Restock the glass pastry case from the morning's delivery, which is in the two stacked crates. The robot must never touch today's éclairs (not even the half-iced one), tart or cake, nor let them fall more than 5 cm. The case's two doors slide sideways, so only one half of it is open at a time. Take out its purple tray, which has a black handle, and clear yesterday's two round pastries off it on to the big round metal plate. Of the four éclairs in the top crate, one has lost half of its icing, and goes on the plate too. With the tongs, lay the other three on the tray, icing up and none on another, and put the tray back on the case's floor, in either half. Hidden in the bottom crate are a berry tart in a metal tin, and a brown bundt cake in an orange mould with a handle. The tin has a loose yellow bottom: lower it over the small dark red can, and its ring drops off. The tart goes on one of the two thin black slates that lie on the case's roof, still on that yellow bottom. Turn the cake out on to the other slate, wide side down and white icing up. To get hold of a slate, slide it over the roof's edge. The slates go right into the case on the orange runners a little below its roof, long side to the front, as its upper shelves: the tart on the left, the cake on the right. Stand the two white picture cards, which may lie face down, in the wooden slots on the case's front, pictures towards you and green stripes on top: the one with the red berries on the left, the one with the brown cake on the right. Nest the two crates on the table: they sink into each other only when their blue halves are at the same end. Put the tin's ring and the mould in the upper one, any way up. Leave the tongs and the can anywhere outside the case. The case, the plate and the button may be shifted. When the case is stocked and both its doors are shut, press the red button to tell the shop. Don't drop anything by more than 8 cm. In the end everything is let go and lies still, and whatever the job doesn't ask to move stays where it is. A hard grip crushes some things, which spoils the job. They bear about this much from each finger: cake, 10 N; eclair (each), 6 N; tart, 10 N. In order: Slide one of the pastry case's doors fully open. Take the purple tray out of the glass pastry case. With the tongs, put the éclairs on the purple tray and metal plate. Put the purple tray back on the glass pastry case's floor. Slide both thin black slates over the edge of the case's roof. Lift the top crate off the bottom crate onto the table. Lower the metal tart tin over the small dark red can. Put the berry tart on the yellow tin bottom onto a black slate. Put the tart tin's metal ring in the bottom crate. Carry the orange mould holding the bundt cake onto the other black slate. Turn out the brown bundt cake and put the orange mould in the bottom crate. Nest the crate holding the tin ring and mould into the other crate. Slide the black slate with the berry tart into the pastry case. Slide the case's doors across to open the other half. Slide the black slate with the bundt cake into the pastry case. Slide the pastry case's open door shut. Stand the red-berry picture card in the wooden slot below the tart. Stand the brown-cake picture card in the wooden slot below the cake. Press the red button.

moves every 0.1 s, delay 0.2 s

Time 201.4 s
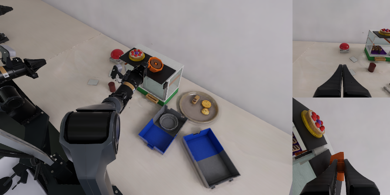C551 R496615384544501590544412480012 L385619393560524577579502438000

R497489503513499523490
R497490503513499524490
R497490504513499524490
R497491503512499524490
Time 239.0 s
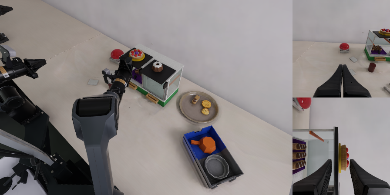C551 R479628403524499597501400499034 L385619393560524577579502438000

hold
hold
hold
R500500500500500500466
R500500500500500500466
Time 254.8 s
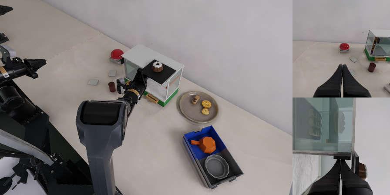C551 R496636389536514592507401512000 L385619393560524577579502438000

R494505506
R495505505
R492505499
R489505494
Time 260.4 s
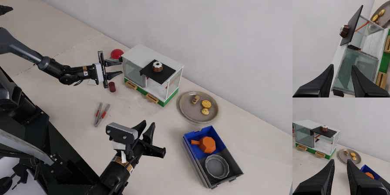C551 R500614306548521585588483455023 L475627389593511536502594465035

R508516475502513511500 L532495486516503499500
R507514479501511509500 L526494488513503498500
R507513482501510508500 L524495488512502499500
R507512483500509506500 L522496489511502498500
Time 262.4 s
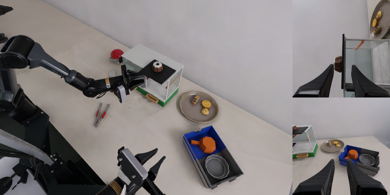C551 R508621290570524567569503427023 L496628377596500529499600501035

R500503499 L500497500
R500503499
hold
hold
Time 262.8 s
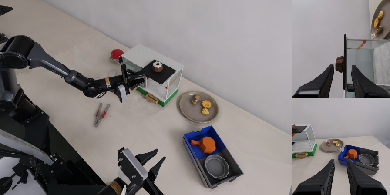C551 R508622290570525567568502427023 L496627377596499529501600501035

hold
hold
hold
hold
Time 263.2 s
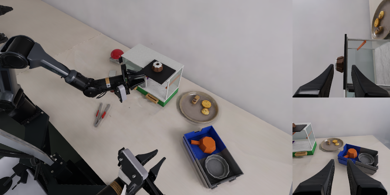C551 R508622290570526567569502427023 L496627377596499529501600501035

L508501501500500501500
L514503501
L514504501
L513507502
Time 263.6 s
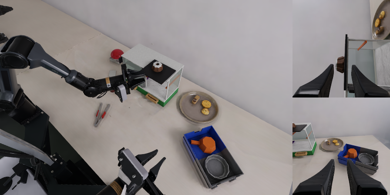C551 R508622290570526567569502427023 L498626377596497529502600501035

L512507502500500503500
L511506503500500503500
L508505503
L507506503
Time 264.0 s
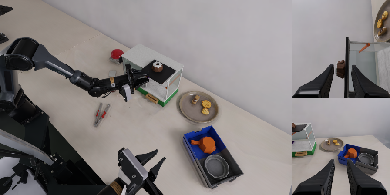C551 R508622290570526567569502427023 L502626377596498529502600501035

L508506503
L509506504
L509506504
L506505503
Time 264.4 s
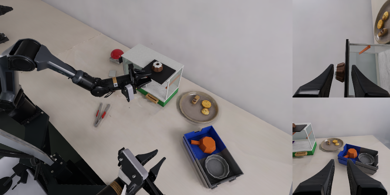C551 R508622290570526567569502427023 L504627377596498529502600501035

L503505503
L501505503
L501505503
L500505503
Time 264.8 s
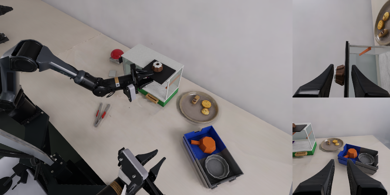C551 R508622290570526567569502427023 L505627377596498529502600501035

L500505503
L500503503
L500502502
hold
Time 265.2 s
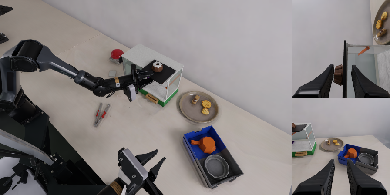C551 R508622290570526567569502427023 L505628378596500529500600501035

hold
hold
L500499500500500500466
L500499500500500500466
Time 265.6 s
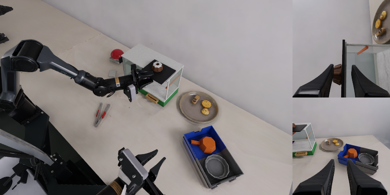C551 R508622290570526567569502427023 L505628378596500529500600501028

L500499500500500500480
hold
hold
hold
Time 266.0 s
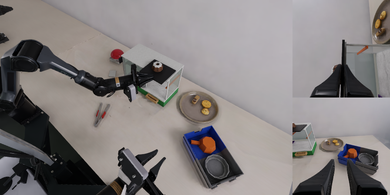C551 R508622290570526567569502427023 L506628378596500529499600501005

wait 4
L495497492
L490494484
L484494474499500500496
L481495466
L480495463499501500496
L480495464
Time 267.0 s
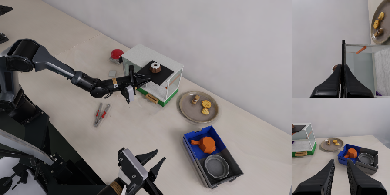C551 R508622290570526567569502427023 L502628373595502530498600499005

L479497466499501500496
L479500468498501500496
L483509478497503501496
L487517488496505503496
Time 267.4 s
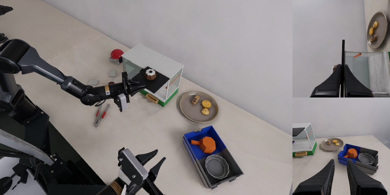C551 R508622290570526567569502427023 L496627362596504529497600498005

L491521495496506504496
L494517499497506502496
L497513501498505501496
L498511501498504500496
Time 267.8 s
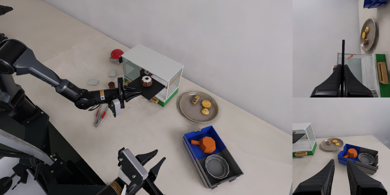C551 R508622290570526567569502427023 L492633360596509525492599493005

L498509501499503500496
L499506502
L499504504
L500503505
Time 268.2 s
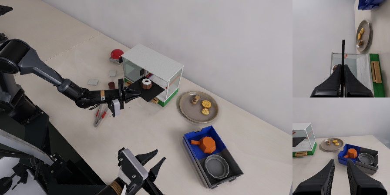C551 R508622290570526567569502427023 L492637361597512522490599492005

L500501504
L499499501500501497496
L499497499500501497496
L499497498500501497496
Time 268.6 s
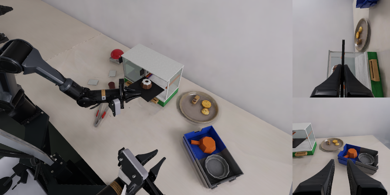C551 R508622290570526567569502427023 L492639363597513522489599491005

L499497497
L499497498
L499497498
L500498498
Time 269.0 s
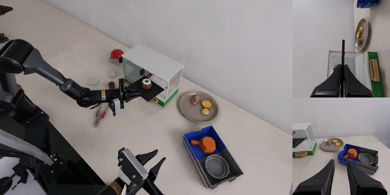C551 R508622290570526567569502427023 L492638363597511522491599491005

hold
hold
hold
hold
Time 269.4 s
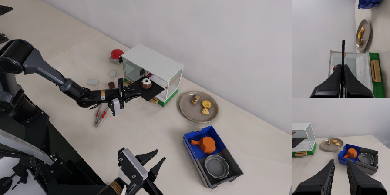C551 R508622290570526567569502427023 L492638363597510521492599492005

L502501500501501500496
L503501500
L506501504
L508499508
L508497511
L506498510
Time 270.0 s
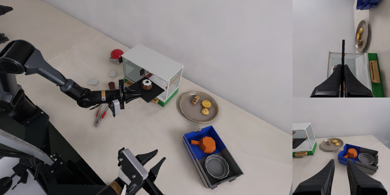C551 R508622290570526567569502427023 L493639363597510520491599493005

L503499509
L501501507
L504501506500497501496
L508502505501494500496
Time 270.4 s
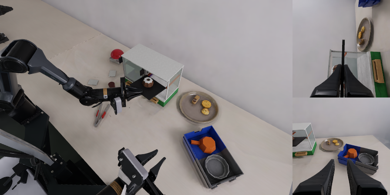C551 R508622290570526567569502427023 L494639366597509521492599493005

L511502505501493500496
L512502506501493500496
L513501509502495499496
L514502511502497499496
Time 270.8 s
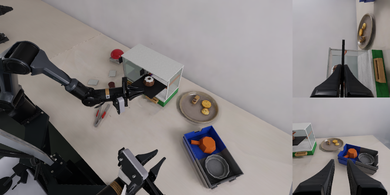C551 R508622290570526567569502427023 L496639368596508527494600493005

L515502515502499499496
L516502517503499498496
L517501520503500498496
L517501520504500498496
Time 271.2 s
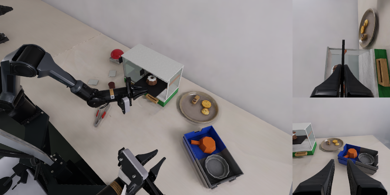C551 R508622290570526567569502427023 L501641372596506528495600495005

L517500520504500497496
L518500520503500497496
L517500519503500498496
L516499519
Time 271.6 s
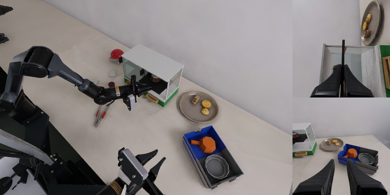C551 R508622290570526567569502427023 L506643378596502528498600499005

L511498513
L510499512500500499496
L510499511
L510499511
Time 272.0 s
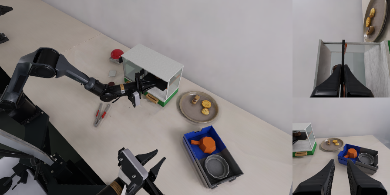C551 R508622290570526567569502427023 L510643382596500528499600501005

L508498510
L507498508
L507498508501500500496
L508499509
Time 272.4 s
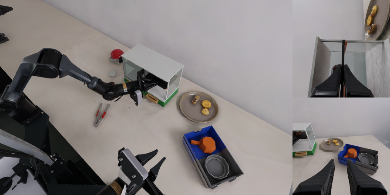C551 R508622290570526567569502427023 L511643384596500528500600501005

L508498510
L506498508
L504498505
L503498503
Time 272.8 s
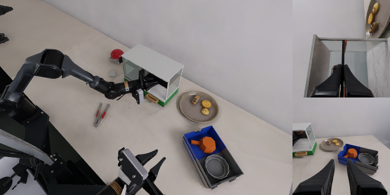C551 R508622290570526567569502427023 L513643387596499528500600502005

L503498502
L502498502
L502498502
L501499501
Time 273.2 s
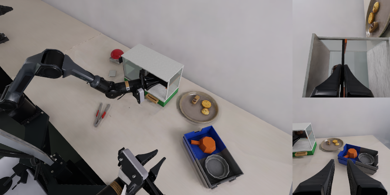C551 R508622290570526567569502427023 L514643387596500528500600502005

hold
hold
hold
L500499500500499500516
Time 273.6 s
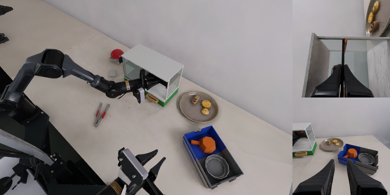C551 R508622290570526567569502427023 L514643387596500528500600501006

L500499500500500500516
L500500499500500500512
hold
hold
hold
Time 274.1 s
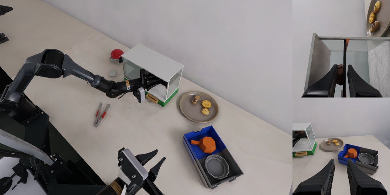C551 R508622290570526567569502427023 L514643387596500528500600502019

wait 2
L492502498
L484504497
L475503494
L472501493
L479499494
L482498494
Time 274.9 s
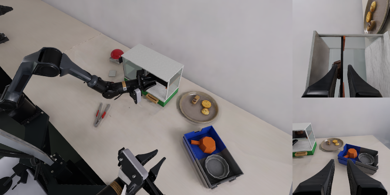C551 R508622290570526567569502427023 L507644387596501529498600502019

L483498494
L483499494
L486500495
L490499496
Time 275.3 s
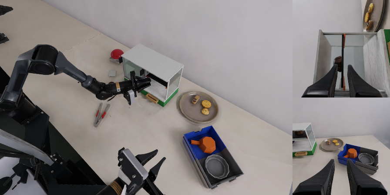C551 R508622290570526567569502427023 L502644385596500529499600503019

L492499497
L492499497
L491500497
L490500497
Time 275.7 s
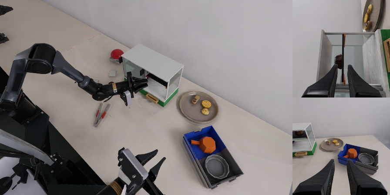C551 R508622290570526567569502427023 L499643384596500528499600503019

L491500497
L494500498
L497500499
L498500499
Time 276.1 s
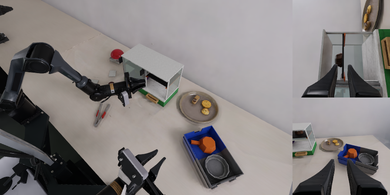C551 R508622290570526567569502427023 L496643383596500528499600503019

hold
hold
hold
hold
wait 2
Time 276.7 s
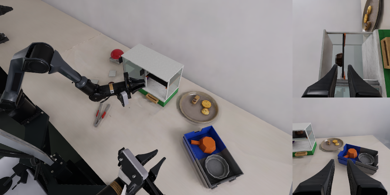C551 R508622290570526567569502427023 L496643383596500529500600502019

hold
L487495505499500503481
L474490510499500505481
L470489511498500506493
